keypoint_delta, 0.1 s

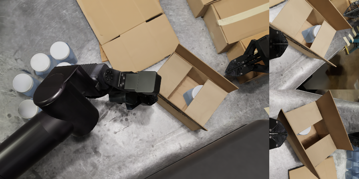R 288 778 193, -53 82 -21, -38 0 93, 0. L 51 777 111, 57 82 -8, -14 0 -99, 0. Camera 957, 0 98 17, 100 0 0

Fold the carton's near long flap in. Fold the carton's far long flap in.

R486510484500500499500500499 L518505521501499498501499498
